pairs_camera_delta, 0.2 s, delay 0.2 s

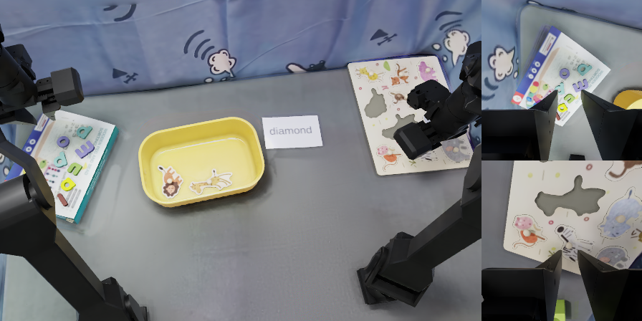R 382 -38 815, -1 38 92, 89 -41 19, 19. L -362 -77 723, -2 37 93, 95 -28 13, 30. Camera 784, 1 -38 -93

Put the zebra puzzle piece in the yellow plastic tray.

R: position x=+0 y=+5 z=+12 rotation rx=+0.1 ry=+0.8 rz=+0.2 grip=+1 | L: grip=+1
